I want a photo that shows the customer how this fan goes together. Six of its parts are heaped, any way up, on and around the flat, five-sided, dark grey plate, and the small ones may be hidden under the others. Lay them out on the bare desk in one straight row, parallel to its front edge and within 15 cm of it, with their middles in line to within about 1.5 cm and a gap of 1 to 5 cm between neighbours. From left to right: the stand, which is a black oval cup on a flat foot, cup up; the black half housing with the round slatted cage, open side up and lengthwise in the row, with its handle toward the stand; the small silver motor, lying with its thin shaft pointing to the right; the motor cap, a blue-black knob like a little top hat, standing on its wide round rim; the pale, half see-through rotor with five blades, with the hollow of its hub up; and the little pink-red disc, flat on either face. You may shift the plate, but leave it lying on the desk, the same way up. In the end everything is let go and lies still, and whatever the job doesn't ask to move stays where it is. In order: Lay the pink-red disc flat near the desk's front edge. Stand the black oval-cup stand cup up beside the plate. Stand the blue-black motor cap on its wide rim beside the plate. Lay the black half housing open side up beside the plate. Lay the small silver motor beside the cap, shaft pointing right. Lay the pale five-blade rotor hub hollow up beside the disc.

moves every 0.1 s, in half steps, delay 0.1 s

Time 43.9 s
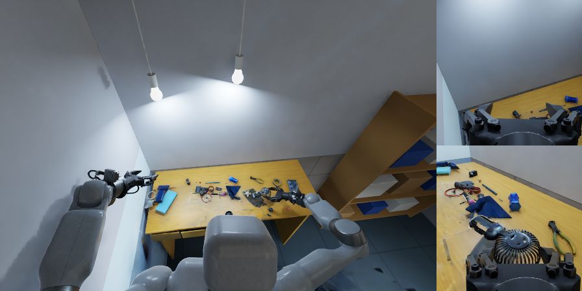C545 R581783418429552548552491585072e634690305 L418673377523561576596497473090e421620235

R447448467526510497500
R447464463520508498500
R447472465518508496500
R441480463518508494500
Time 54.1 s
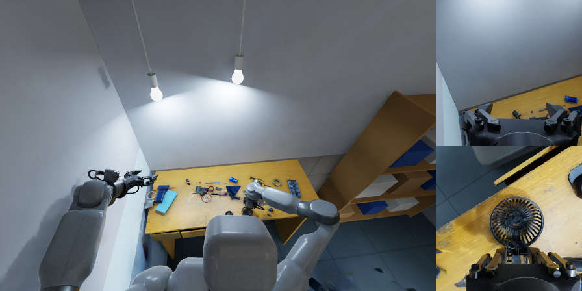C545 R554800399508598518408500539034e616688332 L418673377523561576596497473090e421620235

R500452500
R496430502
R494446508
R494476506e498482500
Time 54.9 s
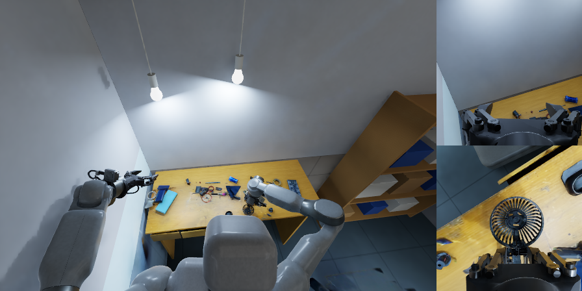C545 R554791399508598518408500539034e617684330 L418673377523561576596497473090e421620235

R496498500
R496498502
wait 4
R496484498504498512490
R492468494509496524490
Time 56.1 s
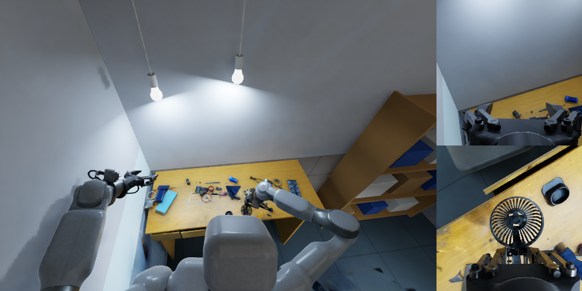C545 R548786395486596525404480520034e626684319 L418673377523561576596497473090e421620235

R504506494515396474490e492478506
R502502500517396476490e472418517
R508502498517398474490
R516498498519392468490e444384523
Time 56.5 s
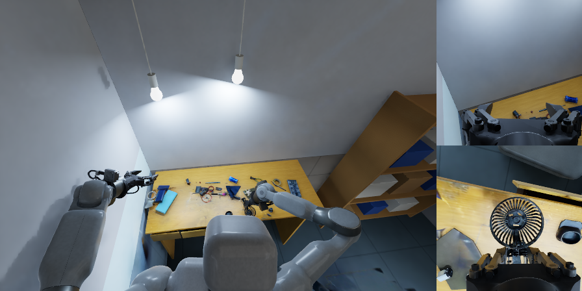C545 R545787394481595525414496449034e623676320 L418673377523561576596497473090e421620235

R518498496519384466490e444402521
R516502494519378466490e434406521
R518504490519372462490e424406520
R522504488519370460490e422412520
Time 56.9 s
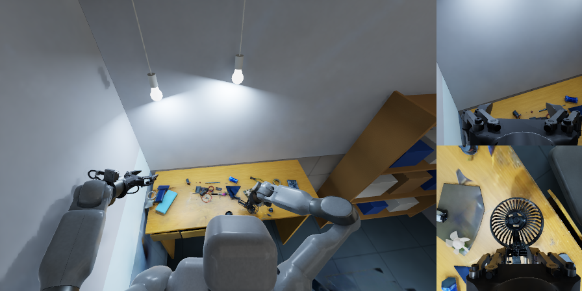C545 R544786394479594525463516409033e614661323 L418673377523561576596497473090e421620235

R509522476499420476490e429452533
R495538468480478488490
R487540474480496496490
R488540482480496496490
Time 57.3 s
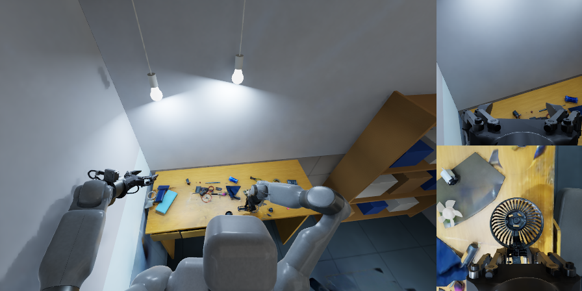C545 R544791387482598512511514402033e601653330 L418673377523561576596497473090e421620235

R494536490480498494490
R494534494484498494490
R496528496488498496490
R498524496492498498490
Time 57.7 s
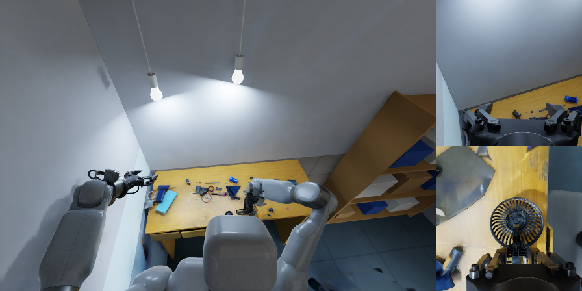C545 R543797386485599500512502401033e595656337 L418673377523561576596497473090e421620235

R500520498
R500520496
R500518498
R502514498
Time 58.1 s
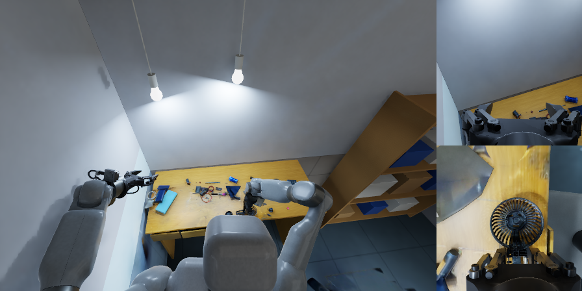C545 R543800386485599499513501401033e593658339 L418673377523561576596497473090e421620235

R502512498
R502512500
R502510498500500500514
R502508498500500500512
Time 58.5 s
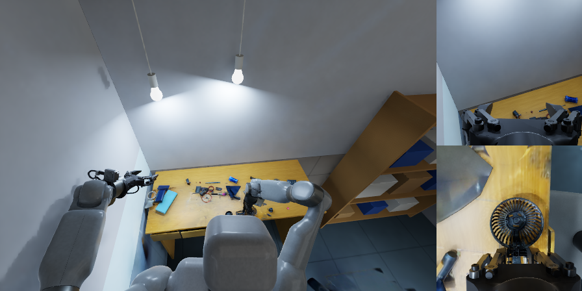C545 R542801386485599499513501401035e593658339 L418673377523561576596497473090e421620235

R502506496500500500509e492498504
R502506496e492496502
R504504496
hold
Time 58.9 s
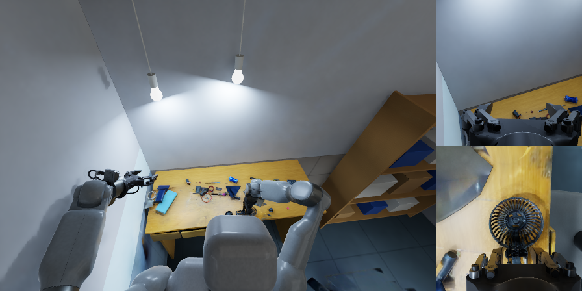C545 R542802386485599499513501401044e592658340 L418673377523561576596497473090e421620235

hold
hold
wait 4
R500486500
R502472500
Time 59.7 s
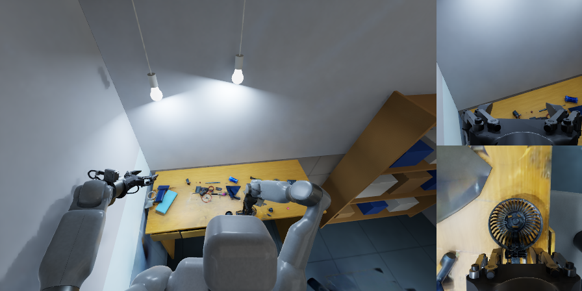C545 R543802386485599499513501401044e592658339 L418673377523561576596497473090e421620235

R502450504
R504438504
R515436524502486496500
R529440543502470492500e468462491
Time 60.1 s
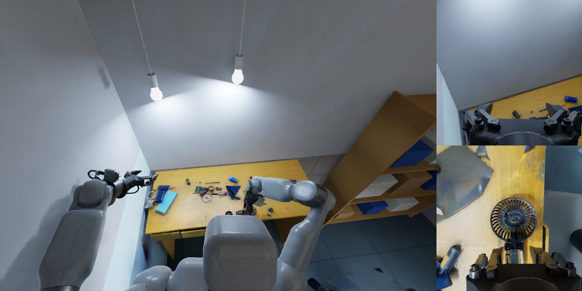C545 R544791386486599498517500401044e592652336 L418673377523561576596497473090e421620235

R539456563504470492494e464478505
R543472569504476492494
R545482565502480494495
R527492541500490496500
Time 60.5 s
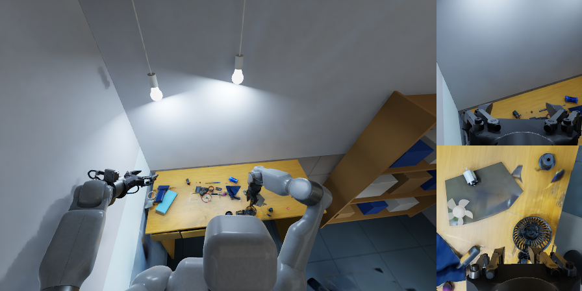C545 R551784396490600497535501406039e587649337 L418673377523561576596497473090e421620235

R529498543500490496500
R535500551500484496500
R545498565502482496500
R529500541500490496500e480516518
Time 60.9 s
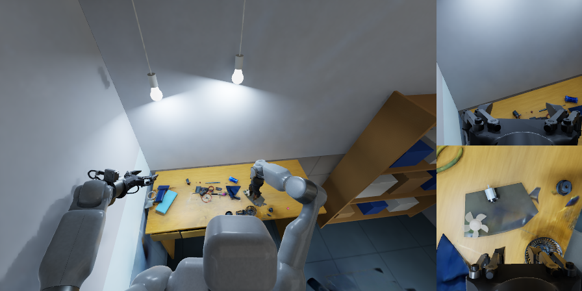C545 R558783407493600497546500411038e584653341 L418673377523561576596497473090e421620235

R529508541500490496495e476522521
R531510547498482496495
R537512549500484494500
R529512541500488496500
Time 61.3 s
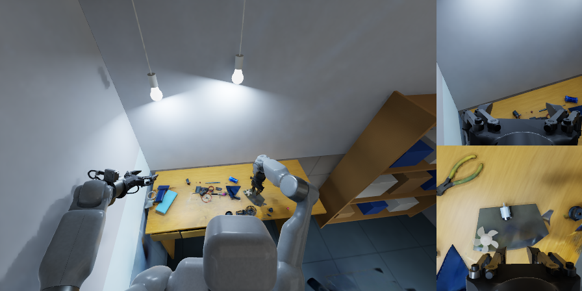C545 R564784415496600496555499416034e581658344 L418673377523561576596497473090e421620235

R516508522500492498500
R514512516500492498500
R510516514498488498500
R512518514498490496500
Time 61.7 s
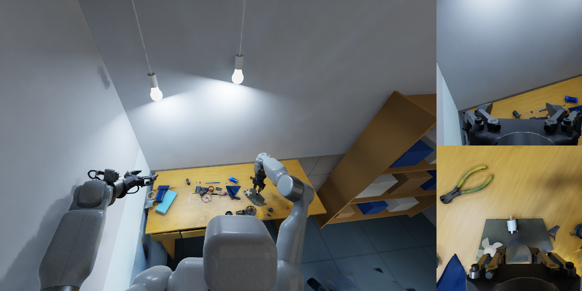C545 R567786419498600496560498420034e580662347 L418673377523561576596497473090e421620235

R508516512500492496500
R508512510500492498500e514524506
R508512508498492498500e518528504
R504512508498494502500
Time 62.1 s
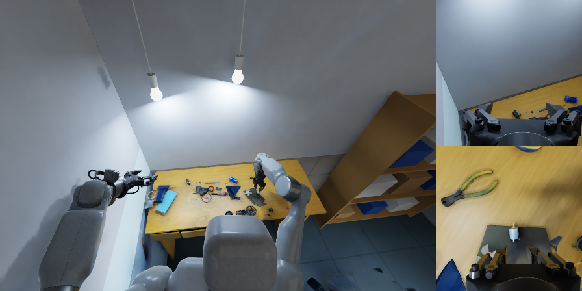C545 R569788421501600495565495424034e579666349 L418673377523561576596497473090e421620235

R504512508500494500500
R506508506
R502504504
Re508510500
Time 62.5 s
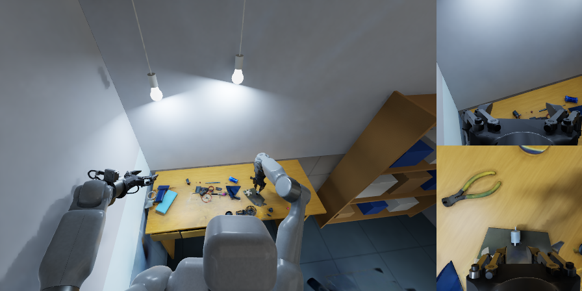C545 R570790422501600495567495426034e580669349 L418673377523561576596497473090e421620235

Re508508500
hold
hold
hold
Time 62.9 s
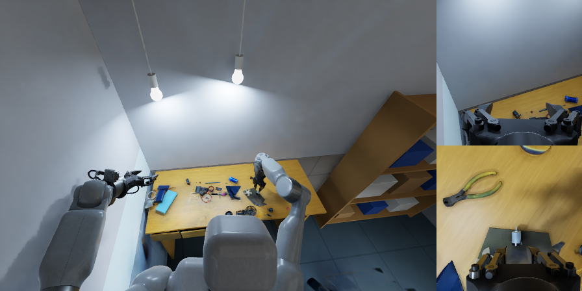C545 R570790422501600495567495426034e581670349 L418673377523561576596497473090e421620235

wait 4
R508528502504498504500
R518556506506498506500
R518558494
R510542492
R500522500
